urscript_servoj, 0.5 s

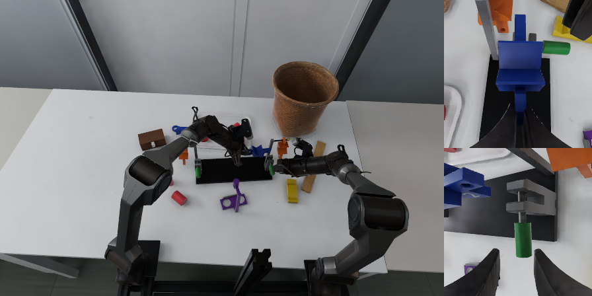R joints 1 96 -50 59 49 -45, 340 -171 106, 28 61 -74, 12 -79 -60, 31. L joints -31 118 -95 -42 50 69, 390 -46 130, 10 -63 -77, -98 -18 2, 8. Camera -141 24 937, 56 2 -83, 6 -100 2
servoj([0.0162, 1.6704, -0.8767, 1.0269, 0.8492, -0.7887]) # right
rq_move(177) # right
servoj([-0.5363, 2.0650, -1.6614, -0.7261, 0.8802, 1.1970]) # left
rq_move(235) # left

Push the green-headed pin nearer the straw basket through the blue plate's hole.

servoj([0.0104, 1.6826, -0.8748, 1.0300, 0.8541, -0.7920]) # right
rq_move(178) # right
servoj([-0.5686, 2.1030, -1.6873, -0.6740, 0.8713, 1.1959]) # left
rq_move(255) # left
